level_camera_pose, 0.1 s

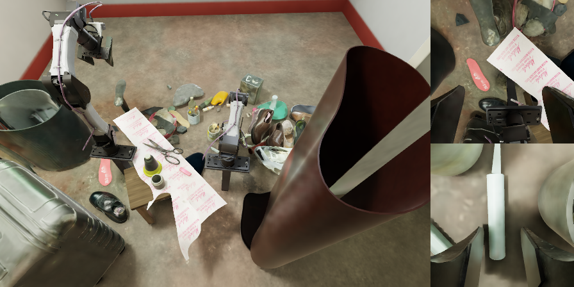R 69 1245 795, -22 76 61, 96 4 29, 40. L -507 650 858, 6 88 47, 99 -1 -12, 87. Camera 1264, 0 84 55, 100 0 0
R517811449478576561596504529040 L373663465506588547599499488087

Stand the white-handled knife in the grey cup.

R517811449478576561596503529040 L373663465507588547599499488087
